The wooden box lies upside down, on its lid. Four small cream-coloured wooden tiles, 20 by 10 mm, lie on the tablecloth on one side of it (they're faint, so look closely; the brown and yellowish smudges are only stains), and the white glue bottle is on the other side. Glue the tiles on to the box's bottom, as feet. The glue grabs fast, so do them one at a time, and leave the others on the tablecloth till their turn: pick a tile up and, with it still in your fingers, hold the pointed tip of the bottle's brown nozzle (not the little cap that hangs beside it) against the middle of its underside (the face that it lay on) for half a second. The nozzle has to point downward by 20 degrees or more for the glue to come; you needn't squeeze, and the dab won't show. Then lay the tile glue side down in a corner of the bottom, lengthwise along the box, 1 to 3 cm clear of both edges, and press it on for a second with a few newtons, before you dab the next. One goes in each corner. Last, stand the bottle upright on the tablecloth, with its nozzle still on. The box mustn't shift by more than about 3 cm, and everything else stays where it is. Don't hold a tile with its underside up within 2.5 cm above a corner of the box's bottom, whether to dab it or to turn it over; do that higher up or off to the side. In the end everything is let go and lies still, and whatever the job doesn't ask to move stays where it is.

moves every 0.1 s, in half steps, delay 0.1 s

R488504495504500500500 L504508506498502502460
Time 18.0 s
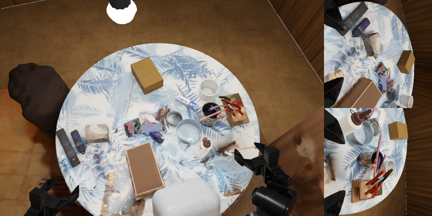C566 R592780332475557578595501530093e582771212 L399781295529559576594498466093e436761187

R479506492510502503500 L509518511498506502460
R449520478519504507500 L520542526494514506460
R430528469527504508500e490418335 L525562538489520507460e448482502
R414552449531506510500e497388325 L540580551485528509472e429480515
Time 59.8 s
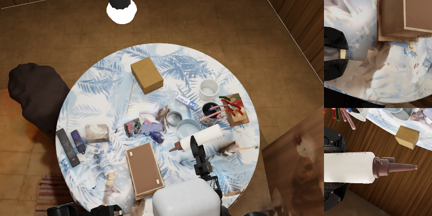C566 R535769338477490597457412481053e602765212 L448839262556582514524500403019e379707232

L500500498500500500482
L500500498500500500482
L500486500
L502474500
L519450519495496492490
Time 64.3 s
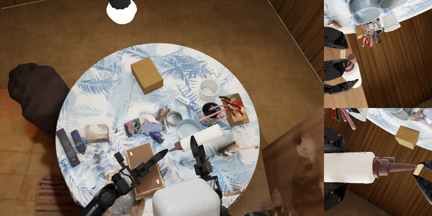C566 R535769338477490597457412481053e602765212 L506784328579496561515404475018e405757223

L504502498
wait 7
L492500497502502504490
L484498497503504508490
L471506484509510517490
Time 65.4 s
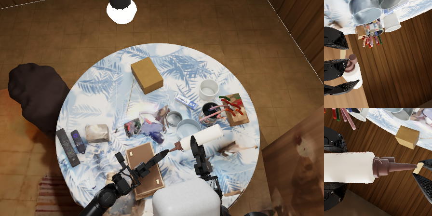C566 R535769338477490597457412481053e602765212 L505785327580498559516405474018e403756223

L462516475512516525490
L455528463516520531490
L451532454519522536490
L453534452519522538490
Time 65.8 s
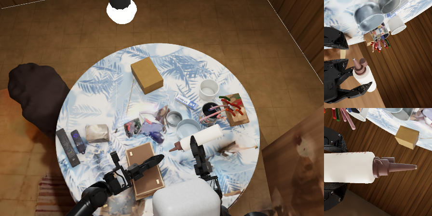C566 R535769338477490597457412481053e602765212 L498790319587509548531414460018e396747225

L455532453517522537490
L461528457517524535490
L463526461517524535490e472452504
L468524468517524535490e477456506
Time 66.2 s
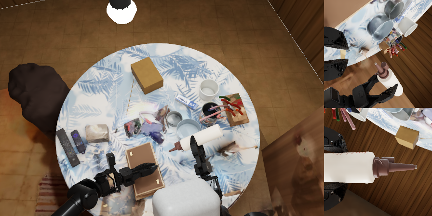C566 R535769338477490597457412481053e602765212 L491797310590527535543429444018e388737226

L470520472519522536490
L472520472519522536490
L472518472519524536490
L472520470517524535490
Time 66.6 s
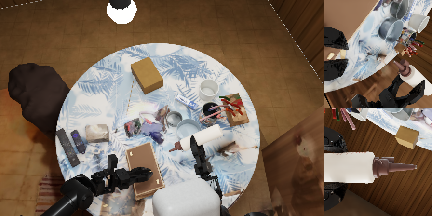C566 R535769338477490597457412481053e602765212 L486802304586543527548447430018e385729228

L474518472517524535490
L474520468519524536490
L476518470519524536490
L474520468517524535490
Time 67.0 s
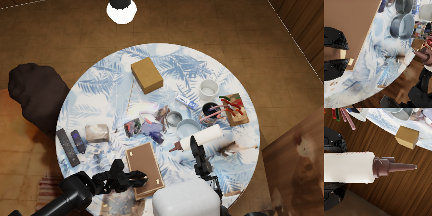C566 R535769338477490597457412481053e602765212 L480808297574564520546473415018e382721230

L476518470517524535490
L478518470518524533490
L482514473516522529490
L486514479510516523490
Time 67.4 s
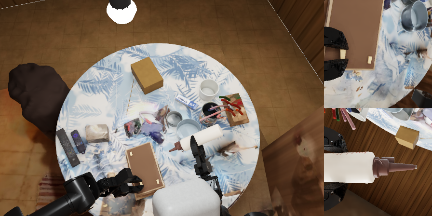C566 R535769338477490597457412481053e602765212 L474813291560578517535494406018e381718232

L491514485509512517490
L499516492506506506490
L502516494
L500512498
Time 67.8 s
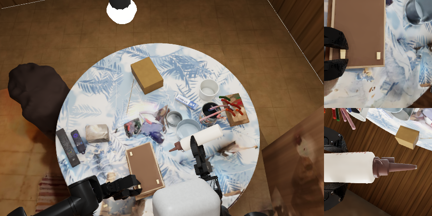C566 R535769338477490597457412481053e602765212 L473816290555582518530500405018e381718231

L500504498
L500500498500500500514
L500500498500500500512
L500500500498500500510
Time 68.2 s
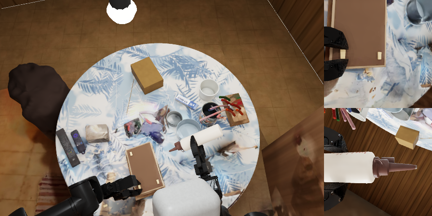C566 R535769338477490597457412481053e602765212 L473817289555582518531500405026e381719231

hold
hold
hold
hold
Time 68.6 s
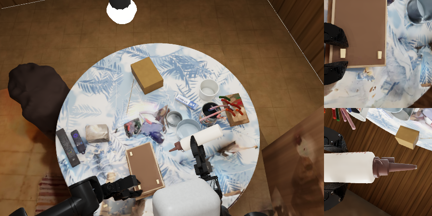C566 R535769338477490597457412481053e602765212 L473817289555582517530500405029e381719231

L500496500
L500492500
L498490500
L498492500
L500494500
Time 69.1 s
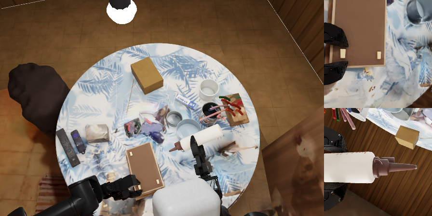C566 R535769338477490597457412481053e602765212 L473816289555582517531499405029e381719231

hold
hold
hold
hold
L500500500502500500471
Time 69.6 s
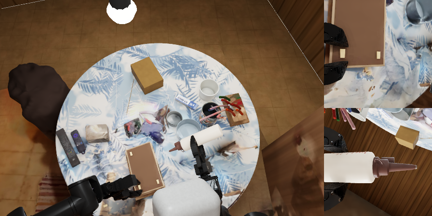C566 R535769338477490597457412481053e602765212 L473815289555582517530499405029e381718231

L500500500502500500471
L500500498500502500479
hold
hold
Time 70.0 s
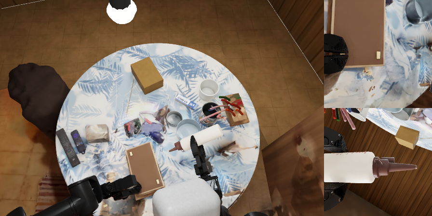C566 R535769338477490597457412481053e602765212 L473815289555582517530500405000e381718231

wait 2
L500504500
L498506500
L500506500
L500506500
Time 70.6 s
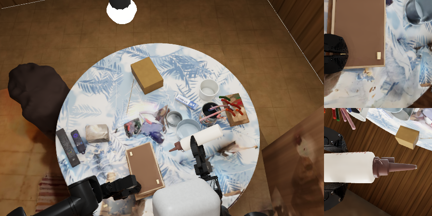C566 R535769338477490597457412481053e602765212 L473816290555582518530501405000e381718231

L500508498
L498508498
L498506498
L496506498
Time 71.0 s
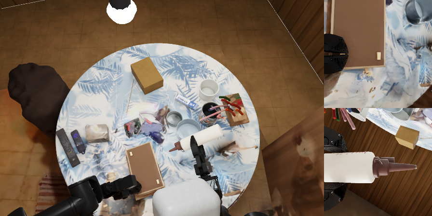C566 R535769338477490597457412481053e602765212 L473816290555581518530501404000e381718231

L496506498
L496506498
L496506498
L496506498
L496506496
L496506496
L496506496
L496506496
L496506496
L496506496
L496506496
L498500498
L500494500
L492484497498498502528
L484476495500498500528
L455476483502500496523
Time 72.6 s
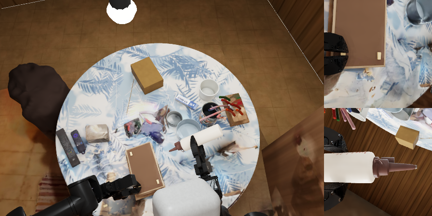C566 R535769338477490597457412481053e602765212 L472814290555581518531500405019e381711233

L426482466502498496509
L387514449498496500500
L376534439498496498500
L372556436498494498500
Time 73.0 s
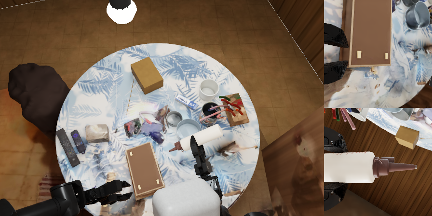C566 R535769338477490597457412481053e602765212 L456812283560577522532502405027e380692237

L378566439496494498500
L392576448498494498500
L405580455500494496500
L434574465
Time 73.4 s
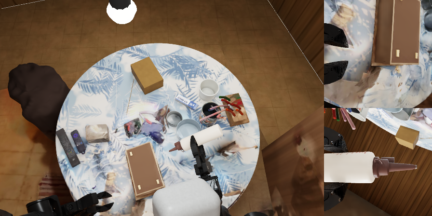C566 R535769338477490597457412481053e602765212 L434826273561575524535501407027e380696235

L456564477
L483544491
L492534497
L502516502
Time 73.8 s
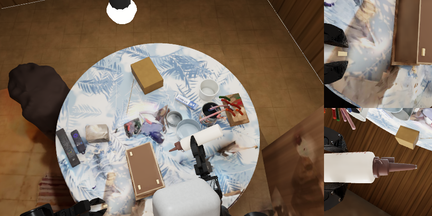C566 R535769338477490597457412481053e602765212 L428836270561576524536500407027e379706231

L504504504
L502498504
L502498504
L502498504
hold
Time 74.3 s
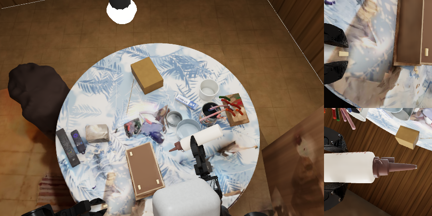C566 R535769338477490597457412481053e602765212 L428837270561576524536500407027e379708230

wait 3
L502504500
L502506500500502500500
L500508500
L498508502500504500500
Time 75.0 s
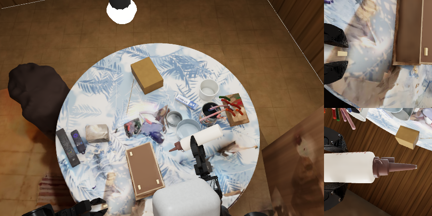C566 R535769338477490597457412481053e602765212 L429838270561575524536500407027e380709229

L500504500500502500492
L500502502500500500492
L500500500500500500494
hold
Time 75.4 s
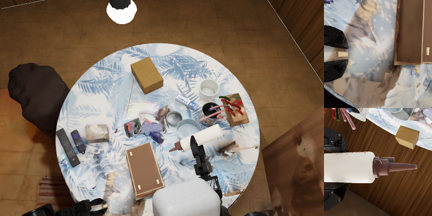C566 R535769338477490597457412481053e602765212 L429838270562575523535500406020e380710229

hold
hold
hold
L500500500500500500479
L500500500500500500479
